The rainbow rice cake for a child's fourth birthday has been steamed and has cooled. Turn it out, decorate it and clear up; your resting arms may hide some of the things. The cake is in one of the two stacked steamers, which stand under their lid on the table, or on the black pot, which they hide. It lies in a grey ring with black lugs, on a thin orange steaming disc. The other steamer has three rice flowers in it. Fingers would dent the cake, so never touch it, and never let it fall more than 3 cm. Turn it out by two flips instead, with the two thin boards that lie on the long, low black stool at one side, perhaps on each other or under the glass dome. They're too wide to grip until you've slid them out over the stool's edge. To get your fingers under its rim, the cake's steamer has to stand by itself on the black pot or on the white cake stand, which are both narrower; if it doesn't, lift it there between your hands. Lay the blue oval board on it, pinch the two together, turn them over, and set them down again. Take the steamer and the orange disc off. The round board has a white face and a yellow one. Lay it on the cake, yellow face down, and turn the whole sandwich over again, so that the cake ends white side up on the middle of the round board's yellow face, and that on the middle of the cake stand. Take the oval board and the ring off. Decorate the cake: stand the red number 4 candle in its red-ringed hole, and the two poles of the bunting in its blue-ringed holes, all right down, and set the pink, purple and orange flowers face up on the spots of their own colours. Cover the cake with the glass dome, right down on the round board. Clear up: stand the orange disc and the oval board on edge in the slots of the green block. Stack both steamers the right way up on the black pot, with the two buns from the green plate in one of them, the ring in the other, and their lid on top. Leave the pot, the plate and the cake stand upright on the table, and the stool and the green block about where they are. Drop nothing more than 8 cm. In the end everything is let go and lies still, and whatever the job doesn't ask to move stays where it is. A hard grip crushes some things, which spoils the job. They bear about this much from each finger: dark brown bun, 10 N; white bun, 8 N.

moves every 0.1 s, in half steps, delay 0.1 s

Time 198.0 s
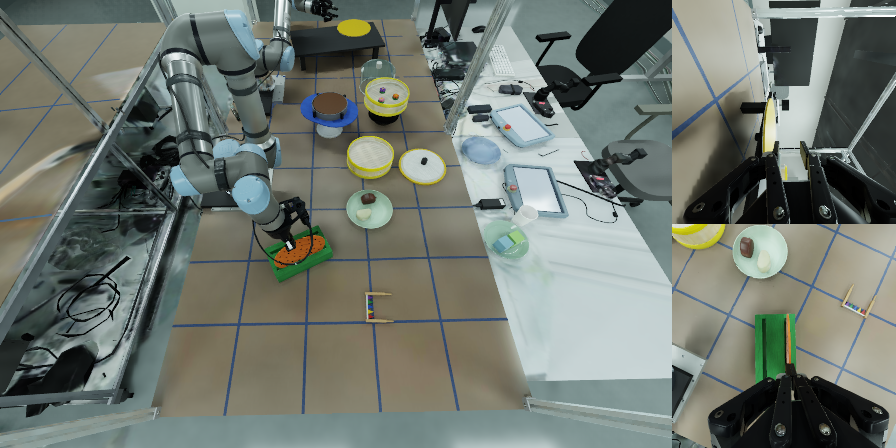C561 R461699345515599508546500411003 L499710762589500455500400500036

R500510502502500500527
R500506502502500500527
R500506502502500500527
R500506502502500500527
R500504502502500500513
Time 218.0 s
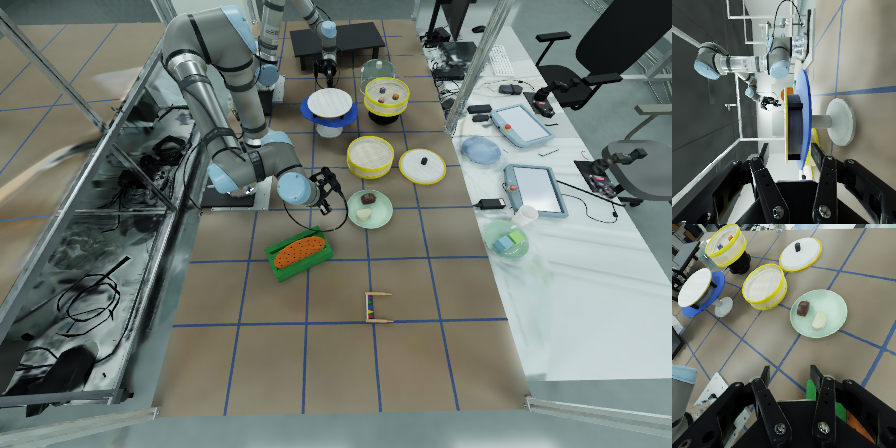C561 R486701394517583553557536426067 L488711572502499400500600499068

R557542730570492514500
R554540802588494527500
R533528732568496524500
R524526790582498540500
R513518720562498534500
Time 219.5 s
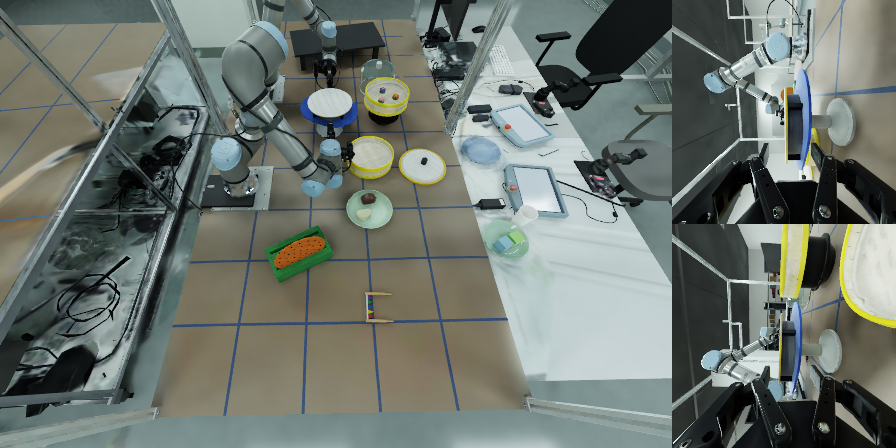C561 R490714500498502600504600498067 L488711572502499400500600499068

R494506514502500506500
R498504506
R498502502
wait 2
R500498512 L500504490
R500496522 L500510482
R502494530 L500514474
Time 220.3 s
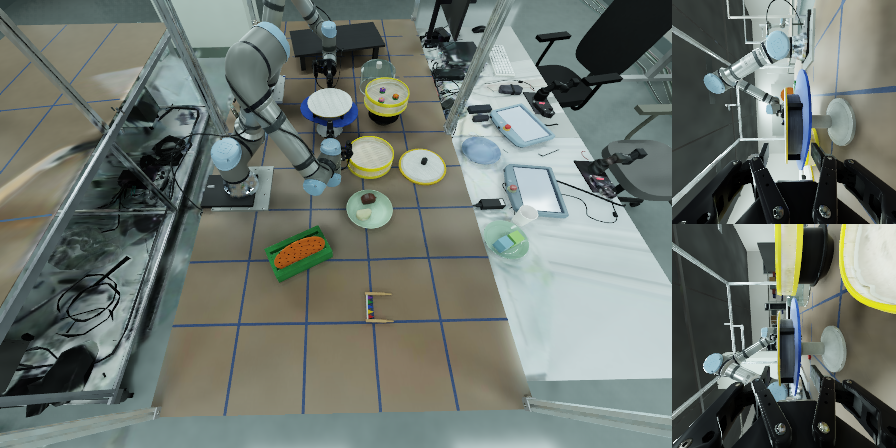C561 R489715503498500600500600500067 L488711572502499400500600499068

R502494534 L500516470
R502492534 L500516470
R502492530 L500514472
R502494528 L500510474
R502496524 L500506474
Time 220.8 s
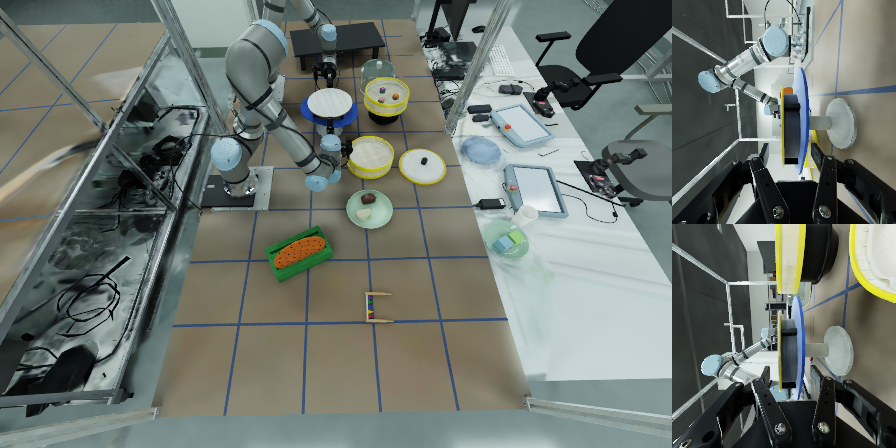C561 R489714508498500600500600500067 L488713568502499400500600499068

R502498522 L500504476
R502498520 L500502478
R502498520 L502502480
R502498518 L502502480
R502498516 L502500482
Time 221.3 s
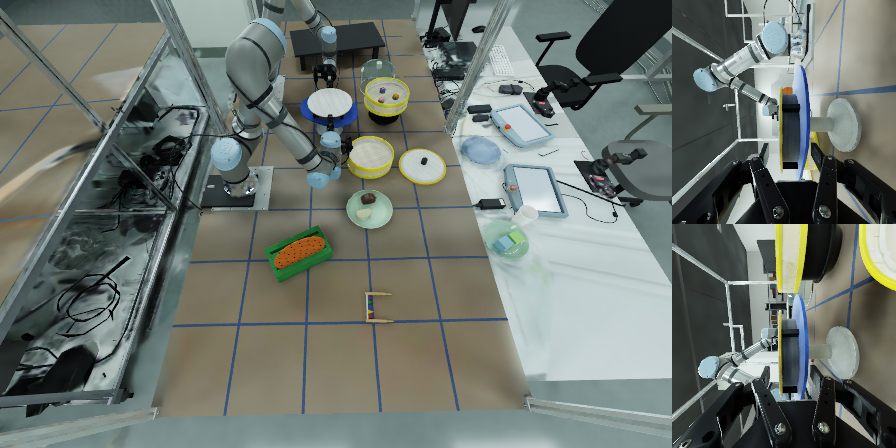C561 R489714511498500600500600500067 L488713564502499400500600499068

R502500514 L500500484
R502500512 L500500486
R502500512 L500500486
R502500510 L500500488
R502500510 L500500488
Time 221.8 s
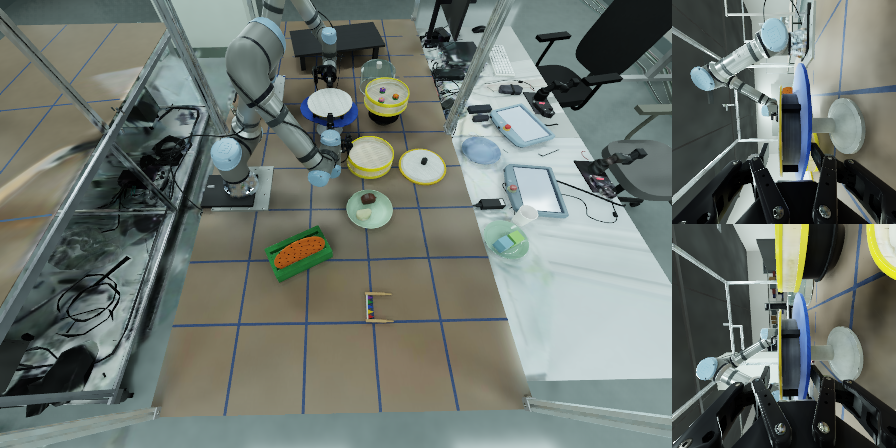C561 R489714513498500600500600500067 L488713562502499400500600499068

R502500508 L500500490
R502500508 L500500490
R502500508 L500500492
R502500508 L500500492
R502500508 L500500492
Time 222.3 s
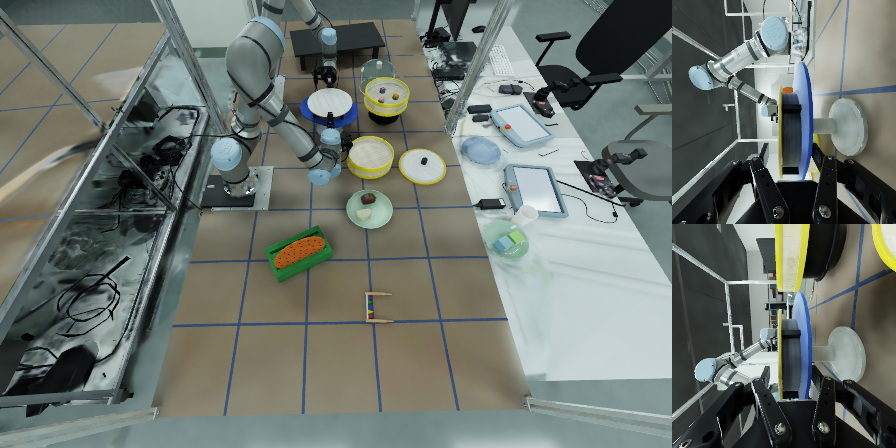C561 R489714515498500600500600500067 L488714560502499400500600499068

R502500508 L500500490
R502500508 L500500490
R502500508 L500500490
R502500506 L500500492
R502500504 L500500494
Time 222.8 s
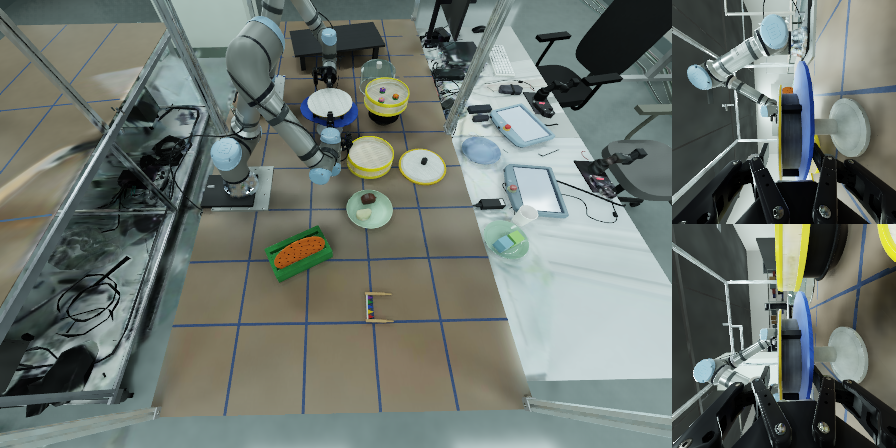C561 R489714516498500600500600500067 L488714559502499400500600499068

L500500496
R502500502500500500460 L500500496502500500460
R502500500500500500460 L500500498502500500460
R500500500500500500460 L500498498502500500460
hold
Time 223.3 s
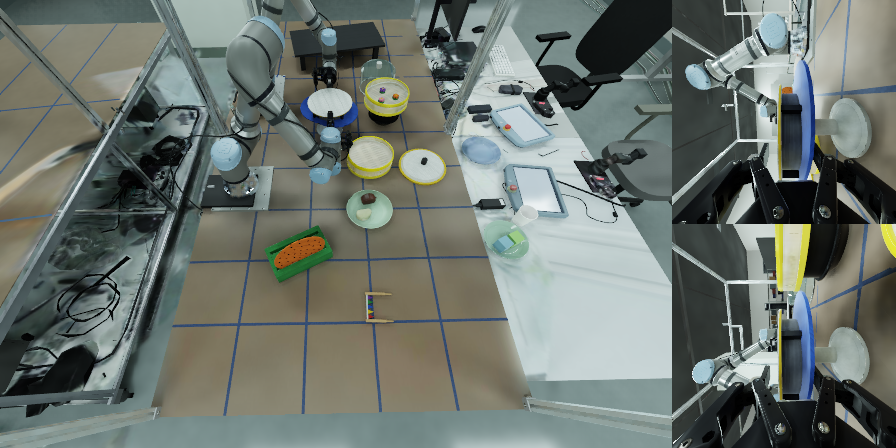C561 R489714516498500600500600500060 L488714559502500400500600500060

R500500500500500500460 L500498500500500500460
R500500500500500500460 L500500500500500500460
R500500500500500500460 L500500500500500500460
R500500500500500500460 L500500500500500500460
hold
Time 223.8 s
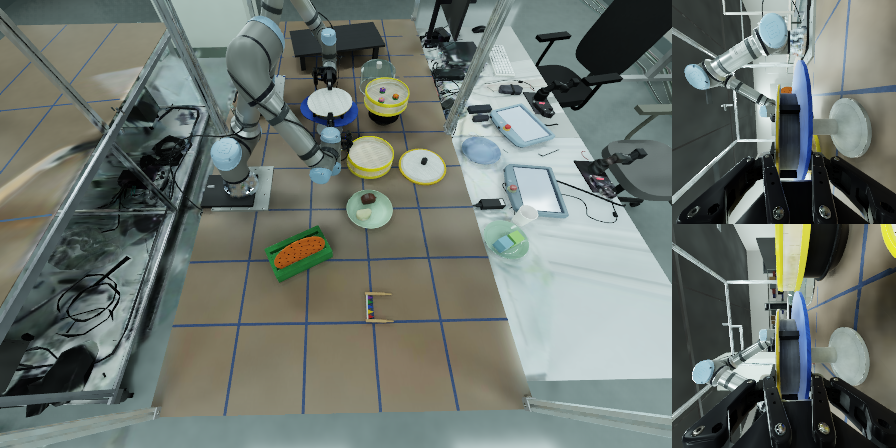C561 R489714516498500600500600500045 L488714558502500400500600500044

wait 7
R500490500 L500488502
R500478498 L500476502
R500456498500500518490 L500456502500500516490
R500438498500500534490 L500436502498500534490
R498426498500500550490 L500424502498500550490
R498418498498500562490 L500418502498500560490
R498416498498500566490 L500416502498500566490
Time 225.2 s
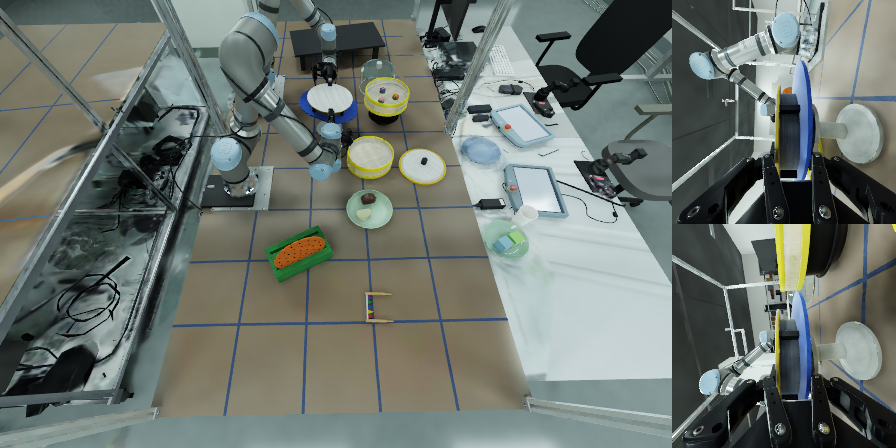C561 R489707516498500600488599500045 L488707558502500400488599500044

R498416500498500570490 L500416502498500570490
R498418500498500570490 L500418502498500570490
R498420500498500570490 L500422502498500570490
R498426500498500570490 L500426502498500570490
R498428498498500570490 L500430502498500570490
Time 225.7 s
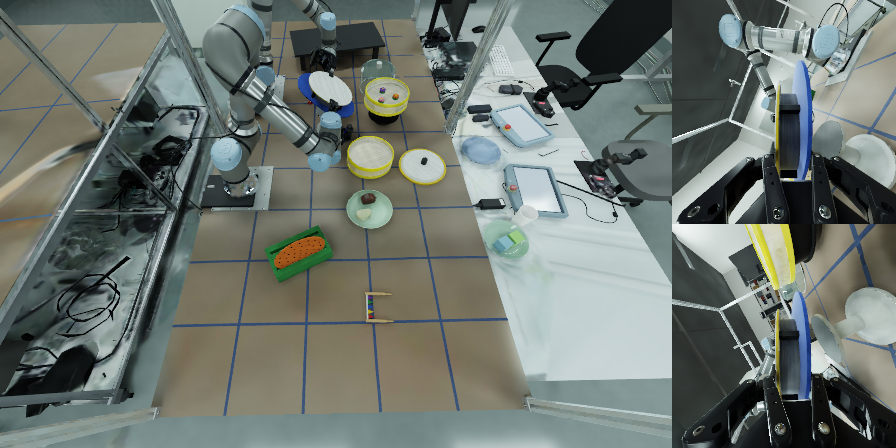C561 R489695516498500600454589499045 L488695558502500400454589499044

R498434498498500570490 L500434502498500570490
R498438498498500572490 L498438502498500572490
R498444498498500572490 L498444502498500572490
R498450498498500572490 L498450502498500572490
R498456498498500570490 L498456502498500570490
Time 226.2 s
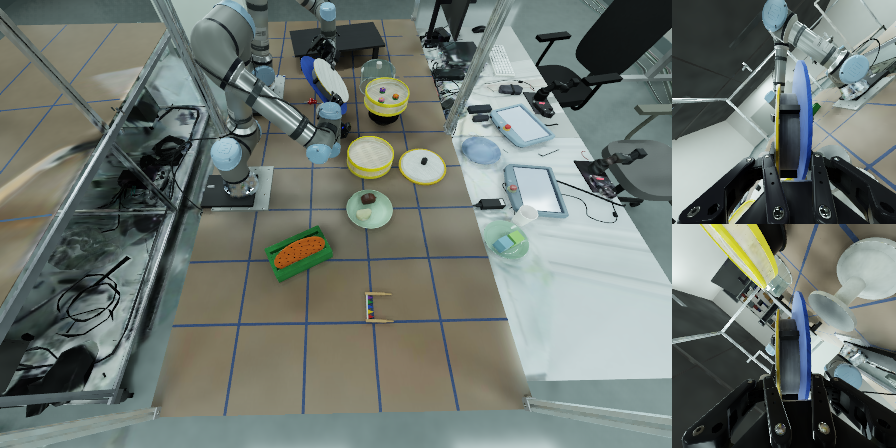C561 R489686516498500600425566498045 L488685558502500400425566498044

R500462498498500570490 L498462502500500570490
R500470498498500570490 L498470502500500570490
R500476500498500570490 L498476502498500570490
R498482498498500570490 L498482502498500570490
R498488498498500570490 L498488502498500572490
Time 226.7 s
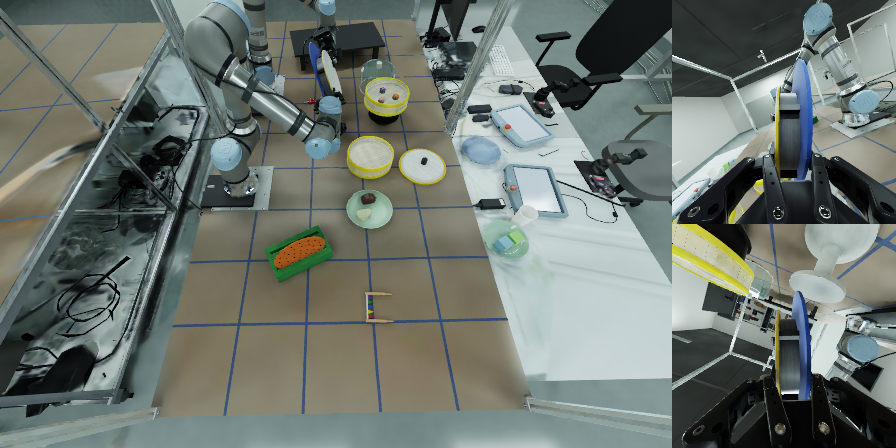C561 R489681516498500600406534498045 L487680558502500400406534498044

R498492498498500570490 L498492502498500572490
R498496498498500570490 L498496502498500572490
R498498498498500570490 L498496502498500572490
R498498498498500570490 L498498502498500570490
R498502498498500570490 L498502502498500570490
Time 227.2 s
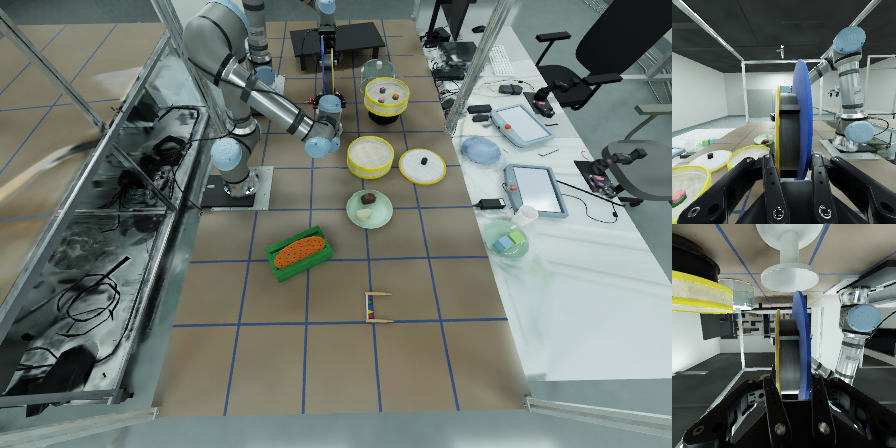C561 R488680516498500600400497498045 L487679558503500400400497498044

R498506498498500572490 L498506502498500570490
R498512498498500572490 L498512502498500572490
R498518498498500572490 L498518502498500572490
R498526500498500572490 L498526502498500572490
R498532500498502572490 L498532502498500572490
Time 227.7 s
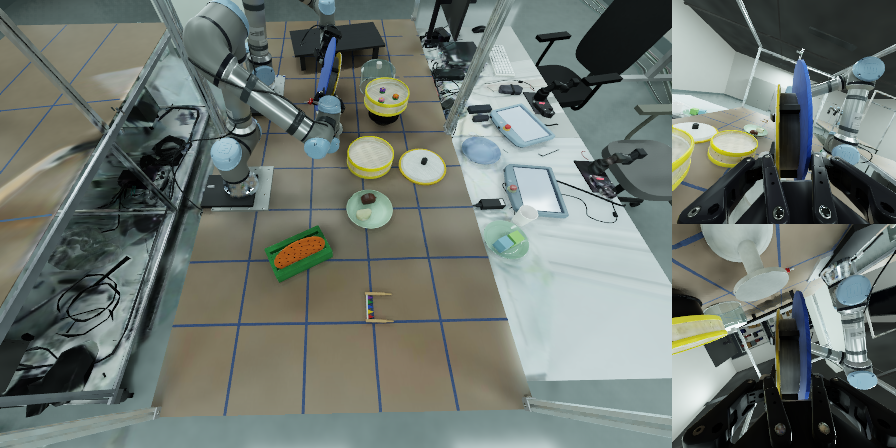C561 R488681516498500600408461498045 L487680558502500400408461498044

R498540500498502570490 L498538502498500570490
R498544498498500570490 L500544502498500570490
R500536498498500554490 L500536500498500554490
R500538498498500550490 L500538500498500550490
R498540498498500548490 L500540500498500548490
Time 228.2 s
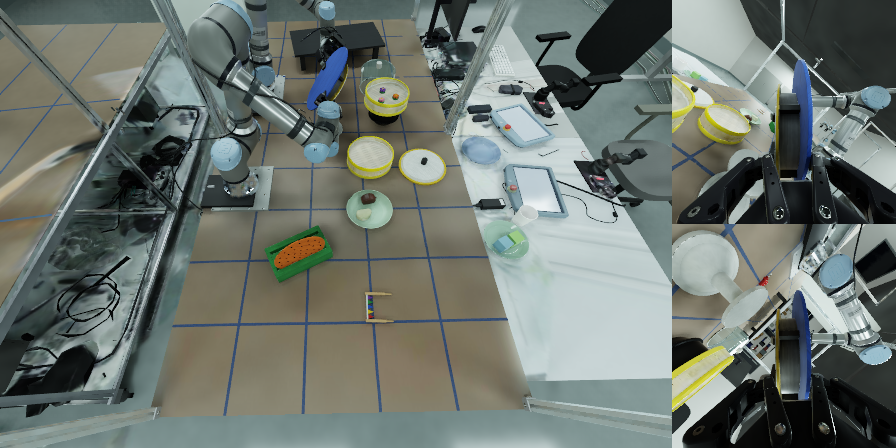C561 R488686516498500600427432499045 L487686558502500400427432498044

R498538498498500544490 L500538502498500544490
R498542498500500546490 L500540502498500546490
R498544498500500546490 L500542502498500546490
R498546498500500546490 L500544502498500546490
R498548498500500546490 L500548502498500546490
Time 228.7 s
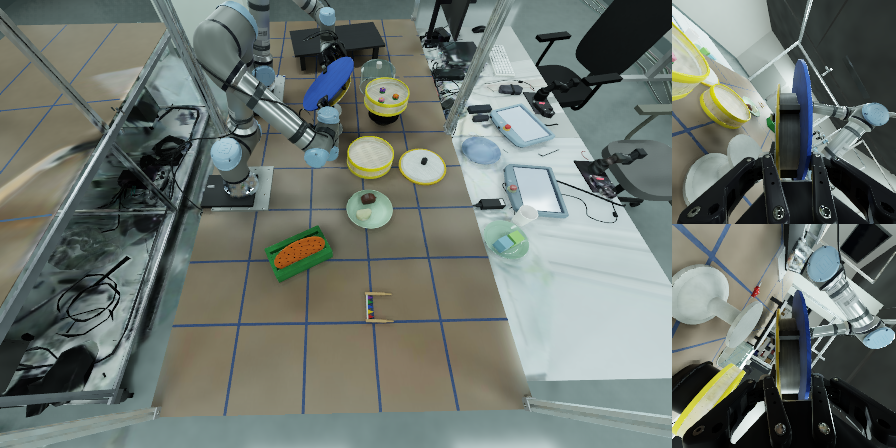C561 R488692516498500600445416499045 L486691558502500400445416499044

R498550498498500546490 L498548502500500546490
R500550498498500544490 L498550502500500546490
R500542498498500536490 L500540502500500536490
R500540500498500534490 L500540502500500534490
R500538500500500532490 L500538502498500532490
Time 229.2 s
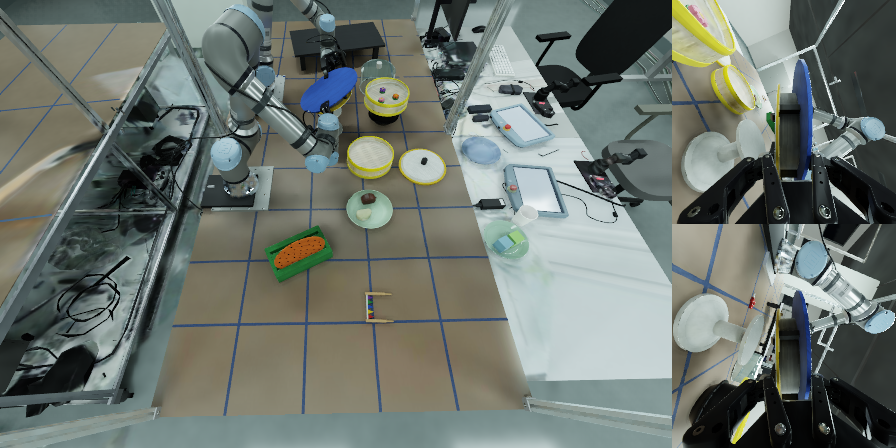C561 R488699516498500600466406499045 L486698558502500400466406499044

R500538500500500532490 L500538502498500532490
R500538498500500532490 L500538502498500530490
R498534498500500528490 L500532502498500528490
R498530498500500524490 L500530502500500524490
R498528498500500522490 L500528502500500522490
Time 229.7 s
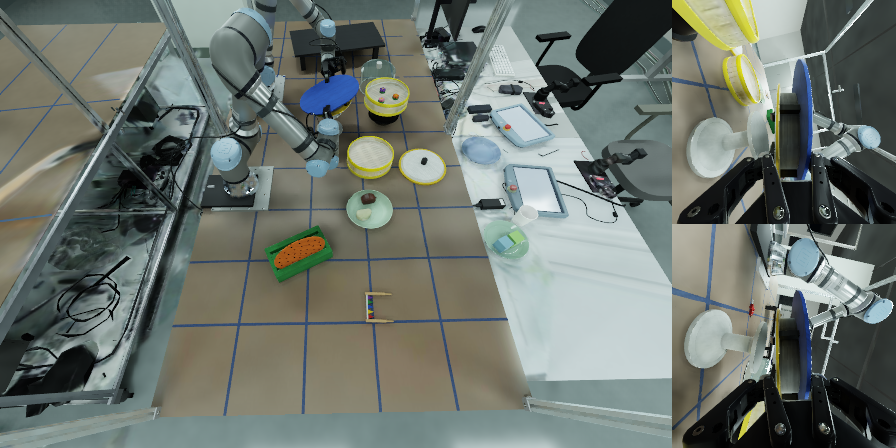C561 R488704516498500600481402499045 L486704558502500400481402500044

R498526498500500520490 L500526502500500520490
R500524498500500520490 L500524502500500520490
R500522498500500518490 L500522502500500518490
R500522498498500516490 L500520502500500516490
R500520498498500514490 L500518502500500514490
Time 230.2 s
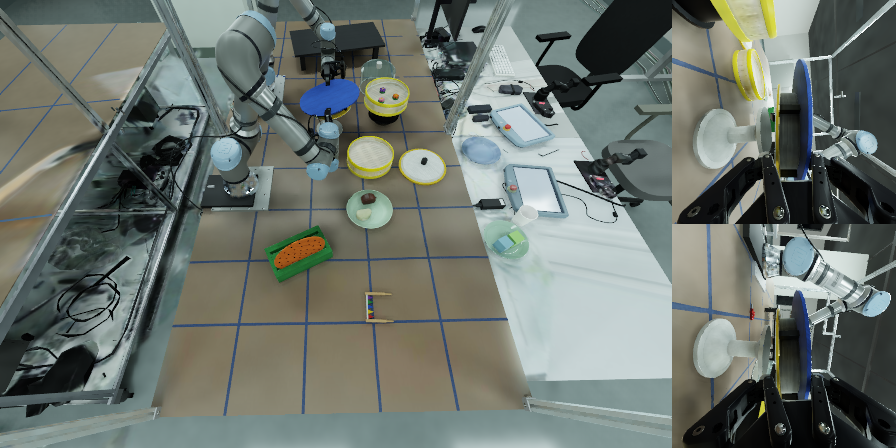C561 R488708516498500600492400499045 L486708558502500400491400500044

R500518498498500514490 L502518502500500514490
R500516500500500512490 L502516502500500512490
R498514500500500510490 L502514502500500512490
R498510500500500508490 L500510502500500508490
R498510498 L500510502
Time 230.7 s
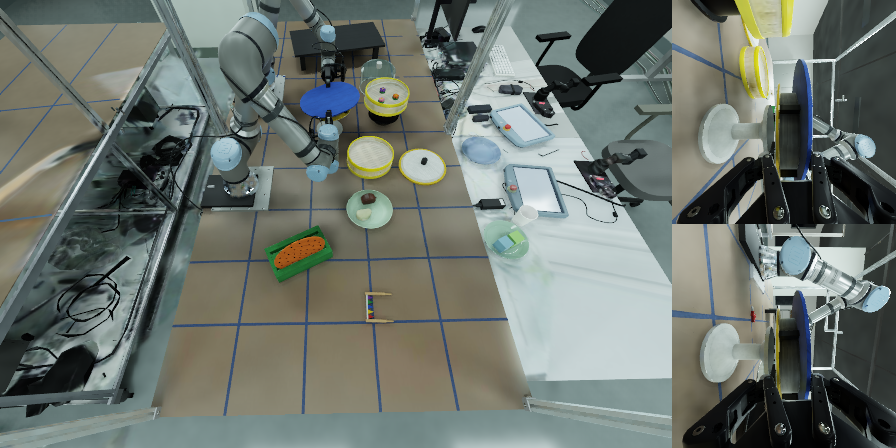C561 R488711516498500600498400500045 L486710558502500400498400500044

R500508498 L500508500
R500510498 L500508500
R500510498 L500508500
R500510498 L500510502
R498510498 L500510502
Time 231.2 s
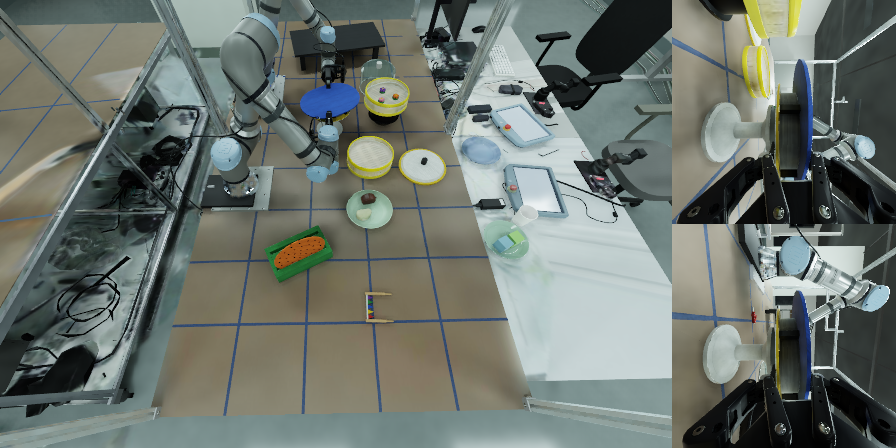C561 R488712516498500600500400500045 L486711558502500400500400500044

R498510500 L500510502
R498508500 L500508502
R498508500 L500508502
R498508498 L500508502
R500510498 L500508502
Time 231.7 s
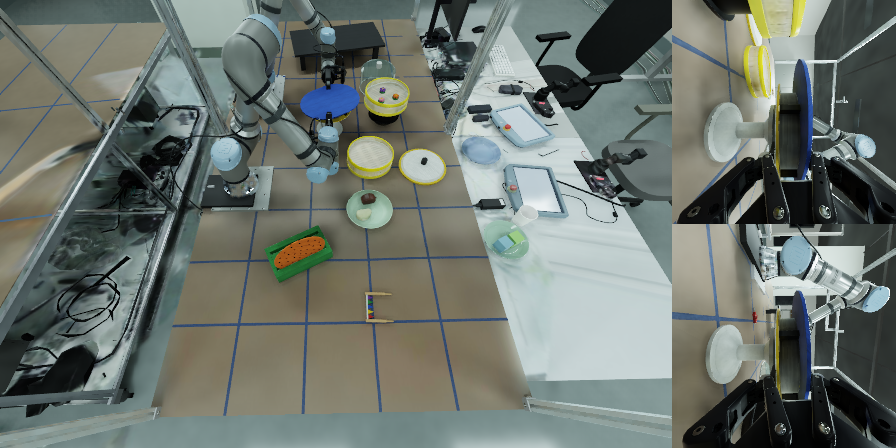C561 R488713516498500600500400500045 L486712558502500400500400500044

R500508498 L500508502
R500506498 L500506502
R500504498 L500504502
R500504500
R498502500
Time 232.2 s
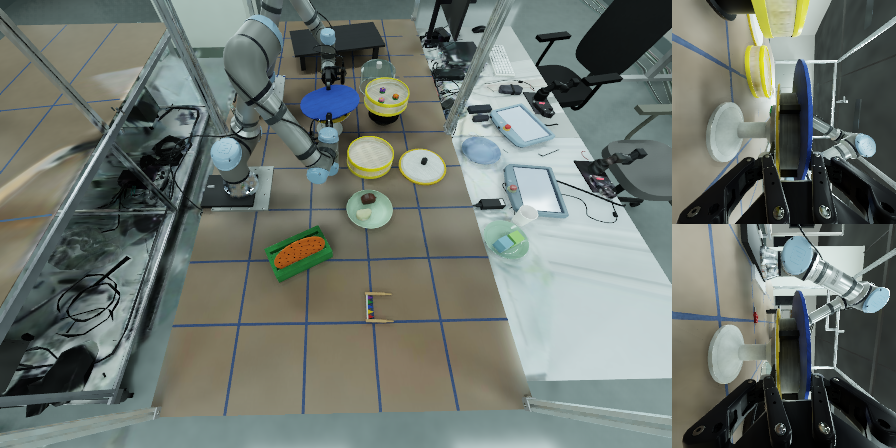C561 R488714516498500600500400500045 L486713558502500400500400500044

hold
R498502498500500500523 L500500502500500500523
R498502498500500500523 L500500502500500500523
R500500498500500500523 L500500502500500500523
R500500498500500500523 L500500502498500500523
R500500498500500500516 L502500502498500500518
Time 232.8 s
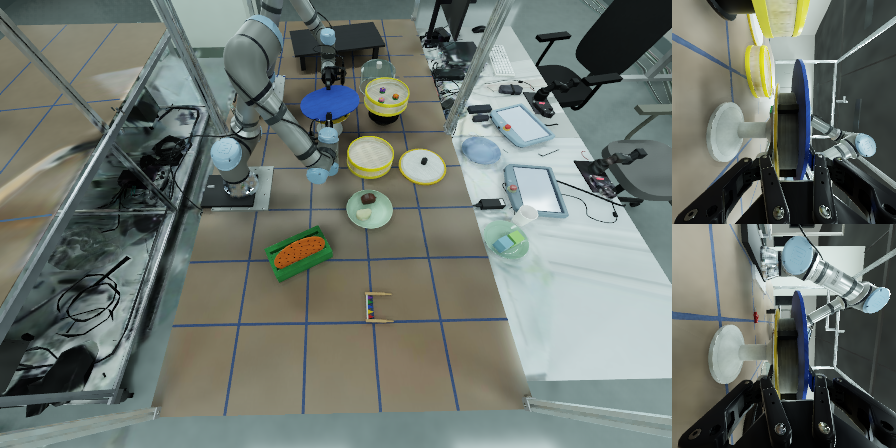C561 R488714516498500600500400500058 L486714558502500400500400500058

L502500500
hold
hold
hold
hold
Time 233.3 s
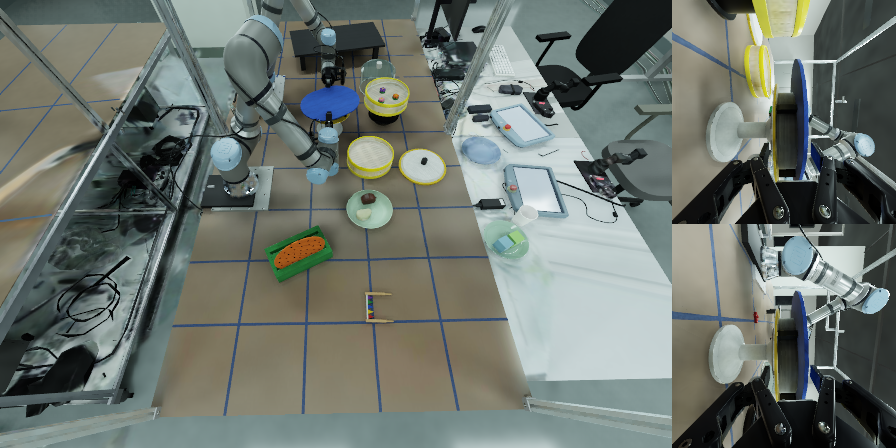C561 R488714516498500600500400500067 L486714558502500400500400500067

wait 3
R500500490 L498500512
R500500478 L498500524
R500500466 L498500534
R500500458 L498500542
R500500454 L498500546
R500500462 L500500538
R500500462 L500502538
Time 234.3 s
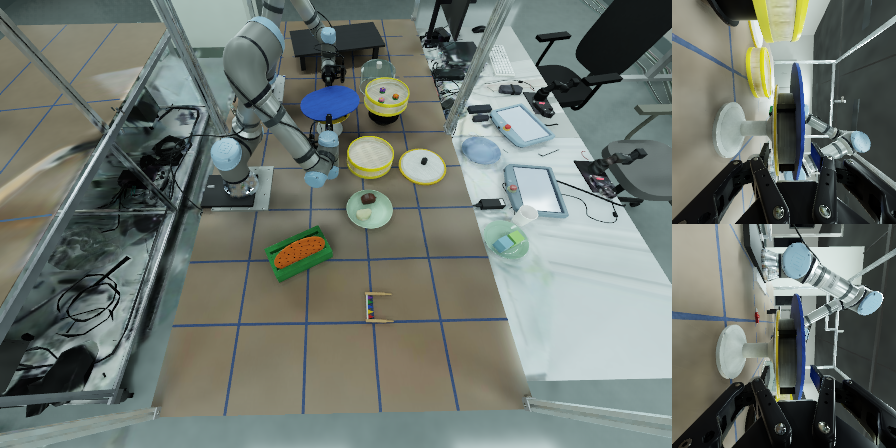C561 R488714511498500600500400500067 L486713563502500400500400500067

R500500462 L500502536
R500500462 L500502538
R500500462 L500500536
R500500466 L498500536
R502500468 L498500532
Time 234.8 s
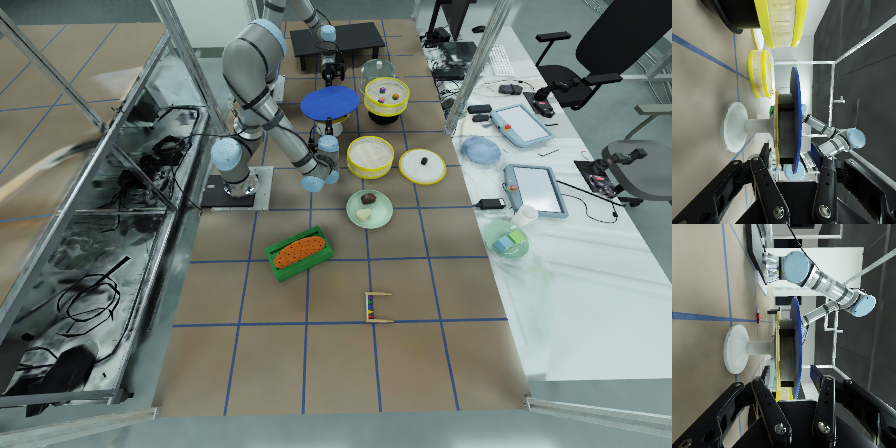C561 R488714505498500600500400500067 L486714568502500400500400500067

R502500470 L498500530
R502500474 L500500526
R502494482500500500460 L500500518
R500490488500500500460 L500500512
R500486494500500500460 L500500508
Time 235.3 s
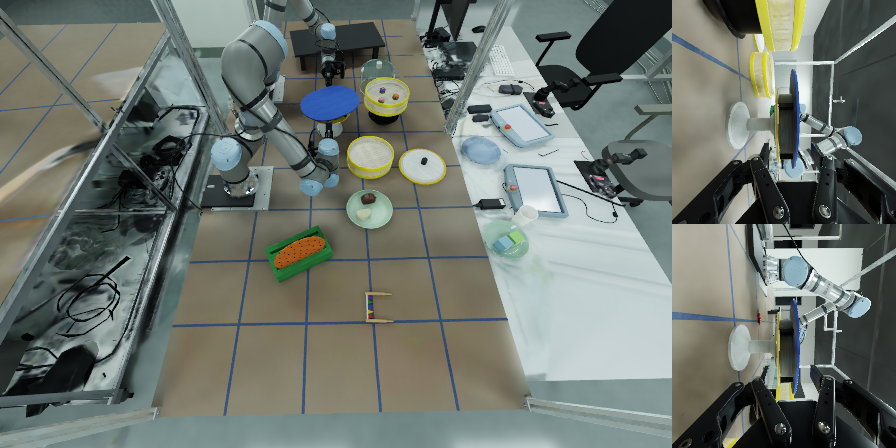C561 R488714501498500600500400500067 L486714572502500400500400500067

R500484496 L500500504
R502484498500500500468
R502484500500500500483
R502486500500500500494
R502486500500500500494
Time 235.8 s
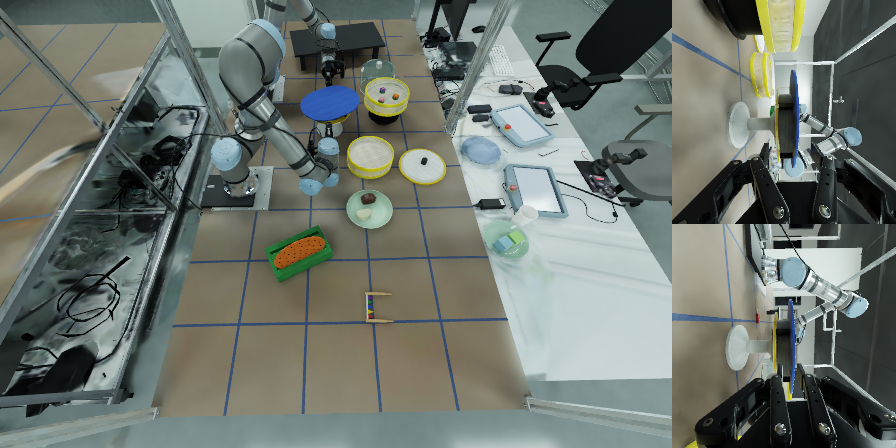C561 R488712501498500600500400500024 L486714573502500400500400500067

R502488500
R500490500
R500490500
R500490500
R500490500
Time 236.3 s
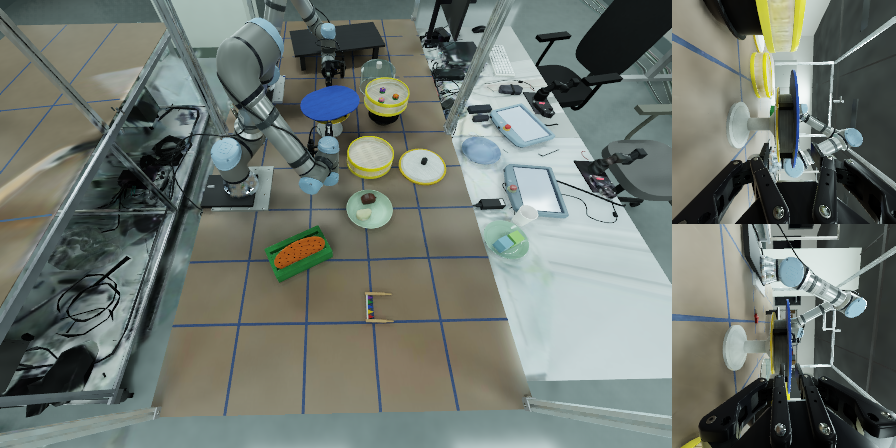C561 R488710501498500600500400500020 L486714573502500400500400500067

R502490500
R502490500
R502490500
R502490500
R500490500
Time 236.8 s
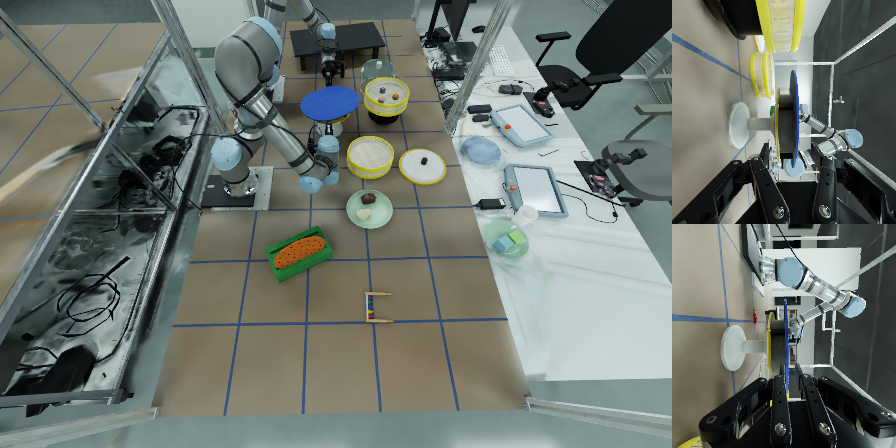C561 R488709501498500600500400500020 L486714573502500400500400500067

R500492500
R500494500
R502496500
hold
hold
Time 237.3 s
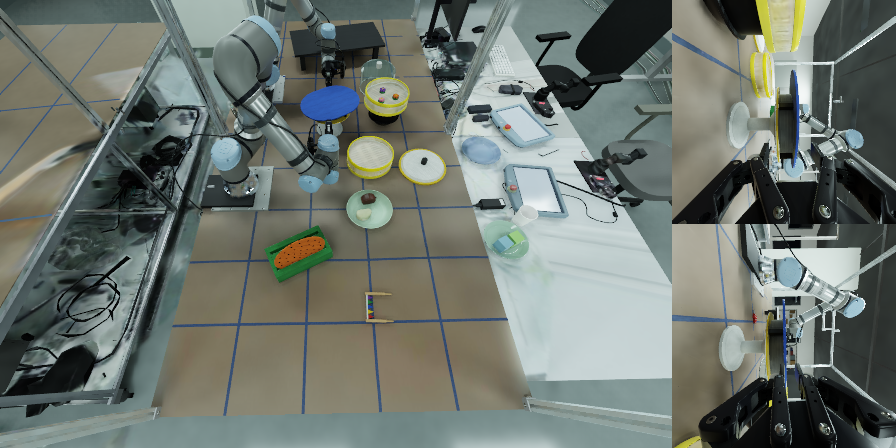C561 R488708501498500600500400500020 L486714573502500400500400500067

R478492494500506500500
R434480486500512500500
R410478485500516500500
R420482488500514500500
R442488492500510500500
R468494498500506500500
R484498500
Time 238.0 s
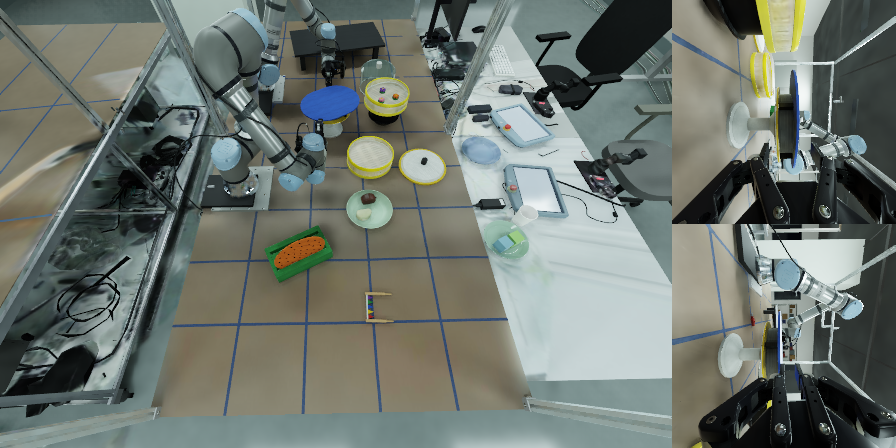C561 R478705499504500600500400500020 L486714573502500400500400500067

R492500500
R496500500
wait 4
R498510508
R498518518
R498526526
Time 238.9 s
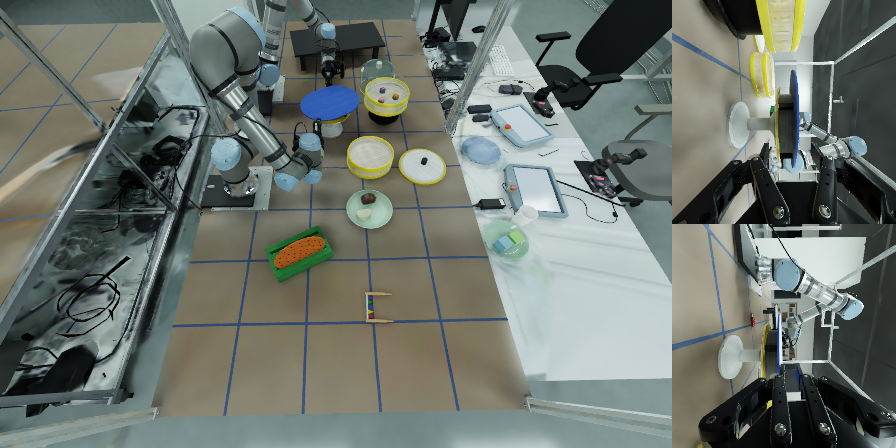C561 R477705499505500600500400500020 L486714573502500400500400500067

R498532532
R498528526
R498522532
R500516536
R500510542
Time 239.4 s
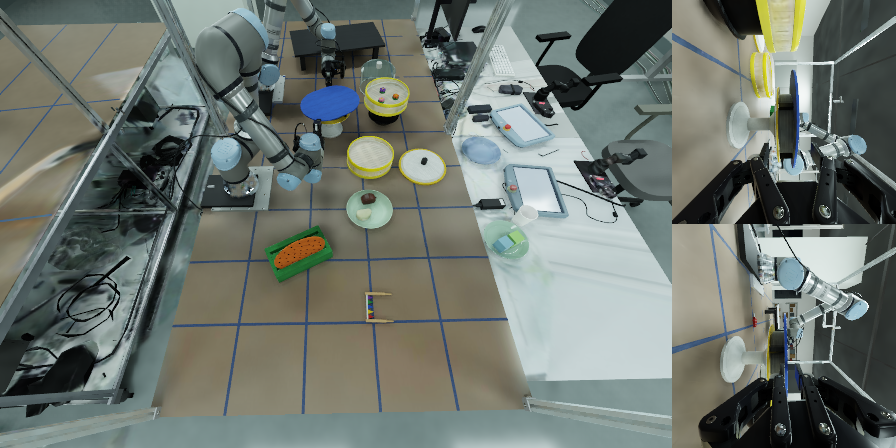C561 R476709503505500600500400500020 L486714573502500400500400500067

R502508546
R502506540
R502504528
R502502518
R502502510500500500480
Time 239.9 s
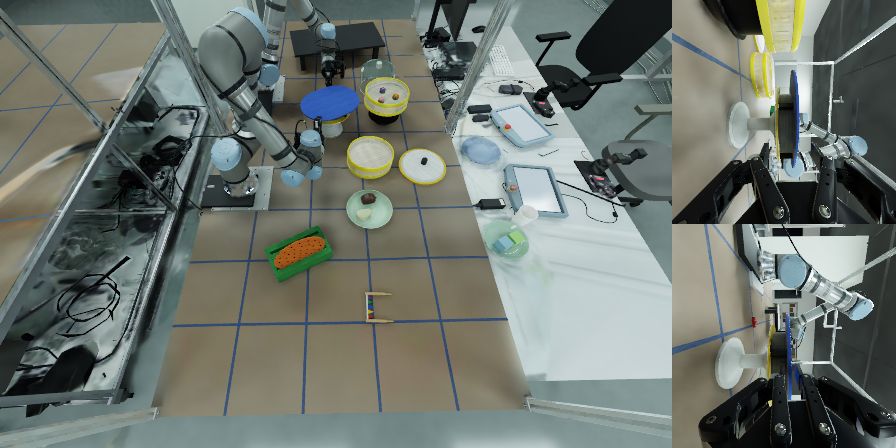C561 R476710509505500600500400500020 L486714573502500400500400500067

R502502504500500500480
R502502502500500500480
hold
R500502500500500500494
R500500500500500500495
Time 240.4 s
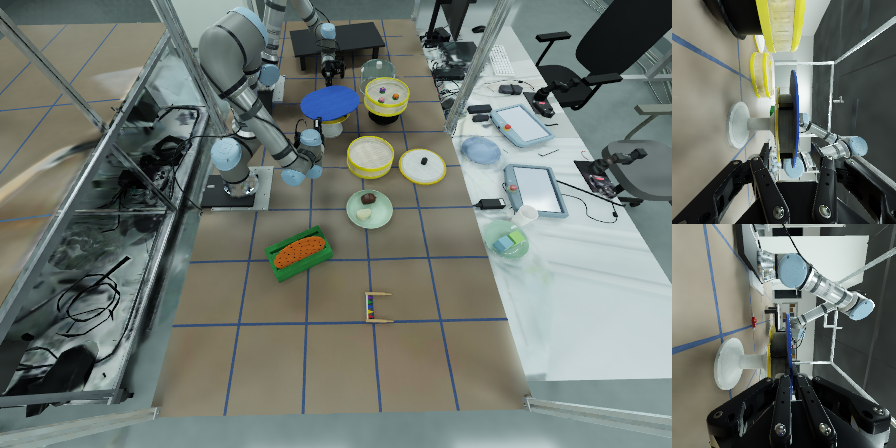C561 R476710509505500600500400500006 L486714573502500400500400500067

R500500500500500500495
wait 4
R502460500
R502420500
R498408480496494494495
R494410458492488486495
R490422438486480480495
R488432426482476476495
